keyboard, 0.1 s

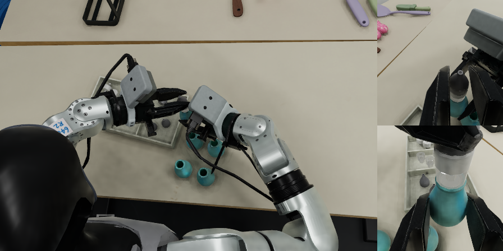R -120 655 297, -82 37 44, 48 1 88, 29. L -117 584 297, 87 38 31, 33 1 -94, 16. Camera 742, -16 91 38, 98 18 0

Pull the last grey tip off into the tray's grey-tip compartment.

R> x29 L> d2 r3 w1 i1 x16
